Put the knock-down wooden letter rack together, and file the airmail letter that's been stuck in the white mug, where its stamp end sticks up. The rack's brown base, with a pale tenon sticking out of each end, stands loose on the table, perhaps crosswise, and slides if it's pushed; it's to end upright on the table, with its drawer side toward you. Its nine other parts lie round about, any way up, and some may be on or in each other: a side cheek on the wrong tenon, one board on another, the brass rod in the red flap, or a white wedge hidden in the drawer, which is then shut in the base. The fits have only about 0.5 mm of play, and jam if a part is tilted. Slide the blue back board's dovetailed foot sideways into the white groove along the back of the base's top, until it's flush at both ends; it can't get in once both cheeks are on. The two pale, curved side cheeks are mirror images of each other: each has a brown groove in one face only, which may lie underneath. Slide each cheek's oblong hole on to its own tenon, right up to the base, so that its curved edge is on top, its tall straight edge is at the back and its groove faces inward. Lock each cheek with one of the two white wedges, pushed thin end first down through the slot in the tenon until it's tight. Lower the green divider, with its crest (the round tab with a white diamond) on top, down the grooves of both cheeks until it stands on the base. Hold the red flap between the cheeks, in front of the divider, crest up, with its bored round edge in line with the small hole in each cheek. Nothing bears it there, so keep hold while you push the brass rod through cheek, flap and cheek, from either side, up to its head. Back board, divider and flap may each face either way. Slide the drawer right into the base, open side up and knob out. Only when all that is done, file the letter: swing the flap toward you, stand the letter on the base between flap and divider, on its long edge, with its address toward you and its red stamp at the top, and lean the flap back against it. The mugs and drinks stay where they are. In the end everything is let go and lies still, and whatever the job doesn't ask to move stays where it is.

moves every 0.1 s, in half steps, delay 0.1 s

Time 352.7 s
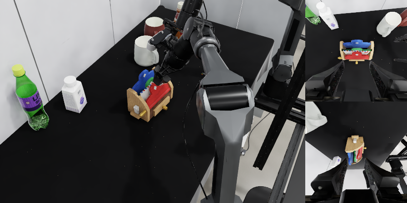C546 R522654459465587465576504435045 L513656432464589529561499579069

done
